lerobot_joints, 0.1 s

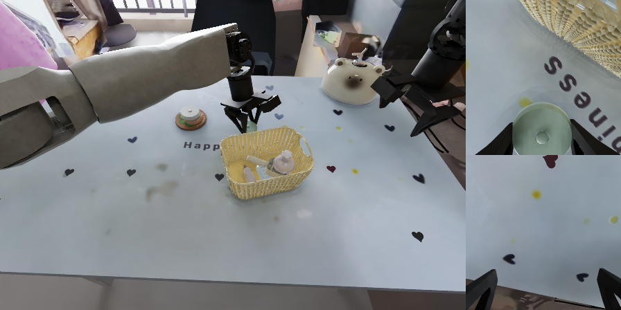R joints -88 -66 80 109 2 -26 99, 527 -294 162, 0 0 -100, 96 28 0, 89. L joints 85 30 -91 -79 14 4 85, 624 17 41, -22 -20 -95, -72 70 2, 47. Torso joints -555. Base. Head 0 51. Camera 159 62 492, 63 0 -78, 0 -100 0
{"right_j1.pos": -88.4, "right_j2.pos": -66.1, "right_j3.pos": 79.8, "right_j4.pos": 108.9, "right_j5.pos": 2.4, "right_j6.pos": -26.2, "right_j7.pos": 99.3, "right_grip.pos": 99, "left_j1.pos": 85.1, "left_j2.pos": 29.7, "left_j3.pos": -90.8, "left_j4.pos": -78.8, "left_j5.pos": 13.7, "left_j6.pos": 3.9, "left_j7.pos": 85.5, "left_grip.pos": 52, "t1.pos": -555.0, "forward.pos": 0.0, "left.pos": 0.0, "turn_left.pos": 0.0, "pan.pos": 0.0, "tilt.pos": 51.2}

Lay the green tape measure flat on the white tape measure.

{"right_j1.pos": -88.4, "right_j2.pos": -66.1, "right_j3.pos": 79.8, "right_j4.pos": 108.9, "right_j5.pos": 2.4, "right_j6.pos": -26.2, "right_j7.pos": 99.3, "right_grip.pos": 99, "left_j1.pos": 87.2, "left_j2.pos": 29.8, "left_j3.pos": -89.2, "left_j4.pos": -79.1, "left_j5.pos": 14.0, "left_j6.pos": 4.1, "left_j7.pos": 86.2, "left_grip.pos": 31, "t1.pos": -555.0, "forward.pos": 0.0, "left.pos": 0.0, "turn_left.pos": 0.0, "pan.pos": 0.0, "tilt.pos": 51.2}
